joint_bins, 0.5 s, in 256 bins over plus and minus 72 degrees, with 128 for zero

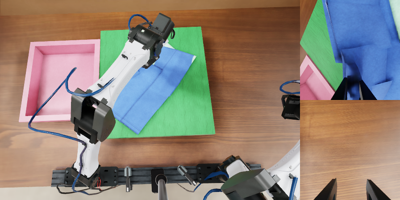R joints -55 68 60 -54 -28 -40, 224 -432 212, 63 -9 -77, -14 -99 0, 33. L joints -33 124 117 -69 -27 18, 435 57 170, 43 25 -87, -63 -60 -49, 11. Camera 18 18 885, 31 0 -95, -3 -100 -1

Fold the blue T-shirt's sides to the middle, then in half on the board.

128 128 128 128 128 128 89 110 128 112 137 90 118 0
